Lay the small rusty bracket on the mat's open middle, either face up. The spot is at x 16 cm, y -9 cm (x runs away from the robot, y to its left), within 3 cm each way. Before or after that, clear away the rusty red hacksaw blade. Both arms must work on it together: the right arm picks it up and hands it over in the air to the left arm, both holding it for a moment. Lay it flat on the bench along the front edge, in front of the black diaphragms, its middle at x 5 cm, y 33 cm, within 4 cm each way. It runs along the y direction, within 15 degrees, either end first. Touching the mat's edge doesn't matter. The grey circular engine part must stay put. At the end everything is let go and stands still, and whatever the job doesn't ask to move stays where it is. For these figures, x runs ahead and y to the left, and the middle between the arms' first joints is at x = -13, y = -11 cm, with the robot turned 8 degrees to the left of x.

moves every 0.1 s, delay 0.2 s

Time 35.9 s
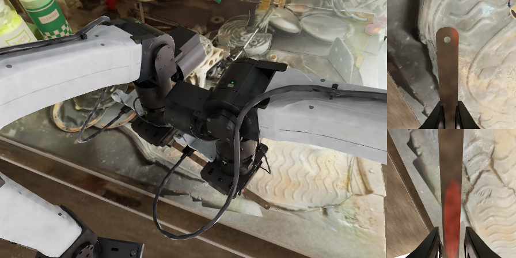C557 R507621295503600496560501580030 L474621321500600498562501579012

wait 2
R504487500500502500500
R509474500501503501500
R516468511503510502500 L489500508
R522465522506516505500 L478500515
R519468521507515505500 L479500514
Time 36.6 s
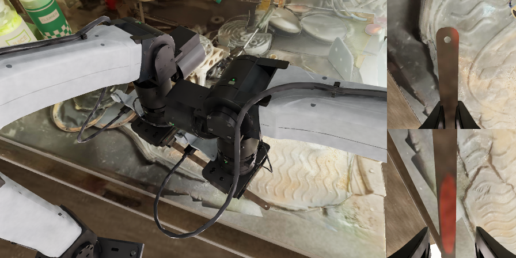C557 R508619295504600495562501579039 L474621321500600498562502579013

R518472523508514506508 L474500513500500500500
R517481521507513504508 L470501512500500500500
R518487523506514504500 L461502514500498500500
R512488519506511504500 L470502509
R507487514506507504500 L471501505501499500500
